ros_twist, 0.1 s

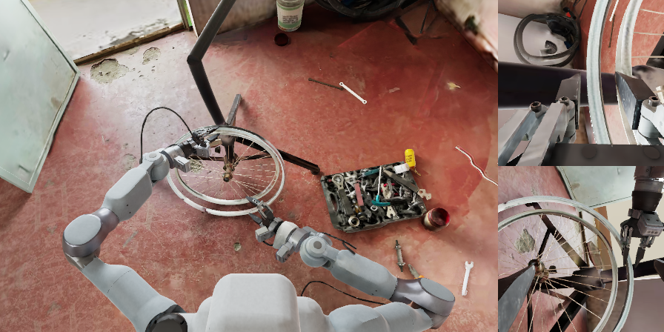R 421 55 461, 61 76 -22, 30 4 95, 101. L 722 180 485, 68 -65 -34, -43 3 -90, 31. Camera 23 -30 1634, 43 6 -90, 2 -100 -6

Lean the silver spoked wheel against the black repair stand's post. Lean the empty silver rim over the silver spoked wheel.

right_twist: {linear: {x: 0.000, y: 0.000, z: 0.000}, angular: {x: 0.00, y: 0.00, z: 0.00}}
right_gripper: {position: 0.101}
left_twist: {linear: {x: -0.070, y: 0.069, z: 0.041}, angular: {x: 0.00, y: 0.00, z: 0.00}}
left_gripper: {position: 0.036}
